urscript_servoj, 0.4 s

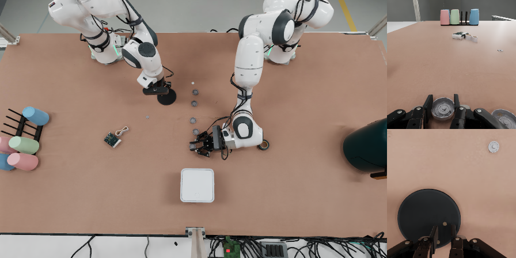R joints 32 12 17 -147 -8 158 54, 272 -178 39, -1 -1 -100, 7 -100 1, 23. L joints -57 65 34 -91 -129 105 138, 579 3 14, 5 -94 -34, -100 -6 0, 35. Camera 855 22 1061, -33 -1 -94, -1 100 -1
servoj([0.5569, 0.2137, 0.3037, -2.5680, -0.1423, 2.7656, 0.9358]) # right
rq_move(188) # right
servoj([-0.9995, 1.1381, 0.5861, -1.5829, -2.2484, 1.8386, 2.4010]) # left
rq_move(155) # left

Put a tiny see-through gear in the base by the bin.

servoj([0.5815, 0.2698, 0.2631, -2.5780, -0.1980, 2.8427, 0.9830]) # right
rq_move(255) # left
